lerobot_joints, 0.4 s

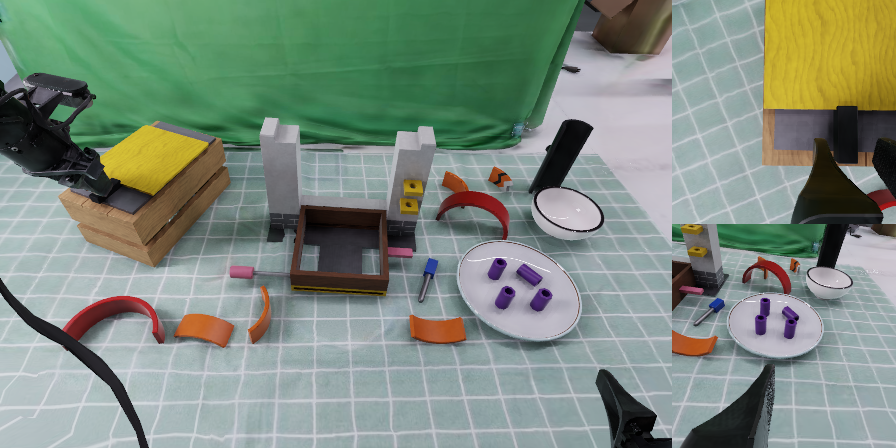R joints -1 3 0 -12 20 1, 171 -303 131, 92 -4 -39, 1 -99 11, 99. L joints 14 106 -87 -15 58 43, 432 360 143, 36 -15 -92, -36 -93 1, 37. Camera 12 29 517, 69 -2 -73, 1 -100 3
{"right_j1.pos": -0.9, "right_j2.pos": 2.5, "right_j3.pos": 0.2, "right_j4.pos": -11.8, "right_j5.pos": 20.0, "right_j6.pos": 1.5, "right_grip.pos": 100, "left_j1.pos": 14.3, "left_j2.pos": 105.8, "left_j3.pos": -87.2, "left_j4.pos": -15.4, "left_j5.pos": 57.7, "left_j6.pos": 42.8, "left_grip.pos": 37}

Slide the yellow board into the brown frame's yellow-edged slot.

{"right_j1.pos": -0.9, "right_j2.pos": 2.5, "right_j3.pos": 0.2, "right_j4.pos": -11.8, "right_j5.pos": 20.0, "right_j6.pos": 1.5, "right_grip.pos": 100, "left_j1.pos": 13.4, "left_j2.pos": 107.0, "left_j3.pos": -85.7, "left_j4.pos": -15.8, "left_j5.pos": 54.3, "left_j6.pos": 43.4, "left_grip.pos": 36}
